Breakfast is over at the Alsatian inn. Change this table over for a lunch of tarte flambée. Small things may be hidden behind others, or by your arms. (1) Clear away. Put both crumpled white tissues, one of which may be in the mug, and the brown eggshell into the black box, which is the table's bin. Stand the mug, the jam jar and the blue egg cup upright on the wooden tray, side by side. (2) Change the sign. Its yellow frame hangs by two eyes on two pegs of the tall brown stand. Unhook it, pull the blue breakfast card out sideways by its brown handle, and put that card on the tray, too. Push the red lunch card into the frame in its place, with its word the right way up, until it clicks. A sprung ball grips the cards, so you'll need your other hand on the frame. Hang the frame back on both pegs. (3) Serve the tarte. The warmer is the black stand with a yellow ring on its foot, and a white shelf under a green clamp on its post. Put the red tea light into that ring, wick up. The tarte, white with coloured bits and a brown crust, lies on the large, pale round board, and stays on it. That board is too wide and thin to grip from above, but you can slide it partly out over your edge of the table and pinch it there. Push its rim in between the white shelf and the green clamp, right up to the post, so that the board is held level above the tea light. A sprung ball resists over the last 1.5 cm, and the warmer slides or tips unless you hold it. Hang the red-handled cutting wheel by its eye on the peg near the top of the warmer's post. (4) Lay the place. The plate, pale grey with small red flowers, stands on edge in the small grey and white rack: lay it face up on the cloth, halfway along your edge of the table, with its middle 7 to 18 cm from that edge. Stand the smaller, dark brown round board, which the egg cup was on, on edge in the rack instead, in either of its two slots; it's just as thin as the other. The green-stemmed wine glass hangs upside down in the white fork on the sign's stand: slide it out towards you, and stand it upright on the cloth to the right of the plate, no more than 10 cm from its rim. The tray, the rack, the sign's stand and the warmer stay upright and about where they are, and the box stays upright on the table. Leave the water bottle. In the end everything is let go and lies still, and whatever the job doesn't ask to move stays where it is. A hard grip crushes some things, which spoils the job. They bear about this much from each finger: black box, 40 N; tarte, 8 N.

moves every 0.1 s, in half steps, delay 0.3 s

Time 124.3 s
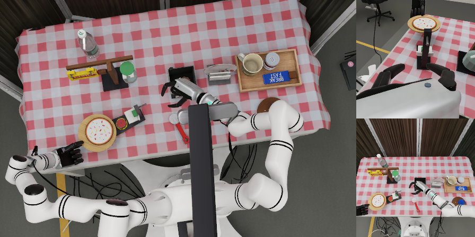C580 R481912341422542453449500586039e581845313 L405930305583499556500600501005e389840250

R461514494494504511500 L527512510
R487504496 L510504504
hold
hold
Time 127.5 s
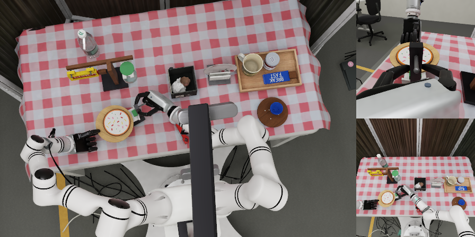C580 R456922334414526457455500589019e560866306 L420934316589499546500600501005e393843261

L511500506
L513500506
L517500507
L519498507
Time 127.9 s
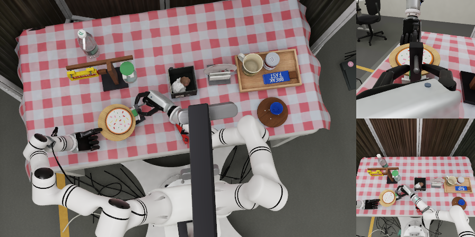C580 R456922335414527457455500589019e560866306 L422934317589500546500600501005e393842261

L519498507
L513498506
L510498504
L508498503
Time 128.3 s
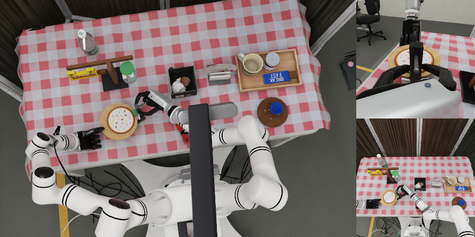C580 R456922335414527457455499590019e561866306 L424934318589500546500600501005e394842262

L506500501
L504500501
L504500501
hold
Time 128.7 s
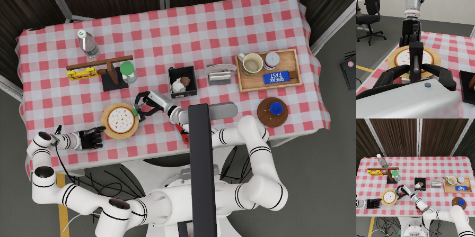C580 R456922335414527457455499589019e561866306 L425934318589500546500600501005e394842262

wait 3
R498500498498500500531 L500498500500500500529
R498500498498500502531 L496498497500500500529
R500500500500500500520 L496500497500500500516
R505500509502502498506 L496500499500500500505
R503498509 L494500499
R501498506 L496502499
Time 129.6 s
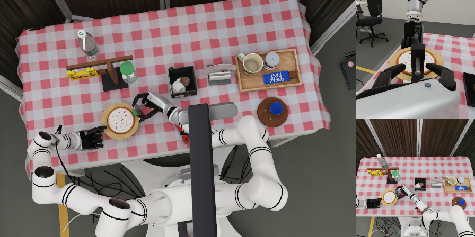C580 R455922333414526456454500589038e560867306 L425934318589499546500600501023e394842262

R501500504 L496502499
hold
hold
hold
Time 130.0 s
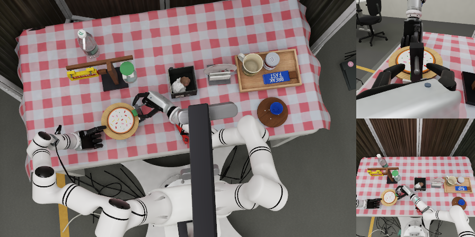C580 R456922334414526456455501589039e561866306 L425934318589499546500600501023e394842262

R536490516504504499493 L466498482501500504500
R570480532507506495493 L436496467503502507500
R586482534522518477500 L424478469514508525500
R583486524536530463500 L435458477525516543500
R570482505538528466500 L443448487532522550500
